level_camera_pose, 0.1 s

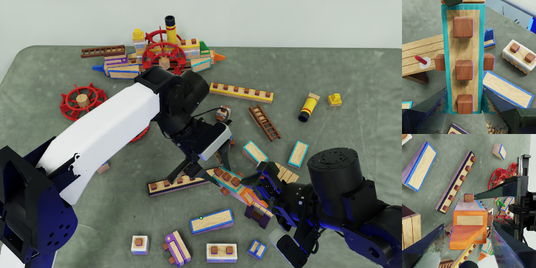R 96 517 247, -59 65 48, -57 -76 31, 45. L 44 566 302, 56 76 -33, -70 22 -68, 31. Camera 708, 0 81 58, 100 0 0
R524629312441565548443424531045 L511641326556576467430522432031

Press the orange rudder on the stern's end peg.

R524629311439564546443424531047 L511642326556577469431522431000
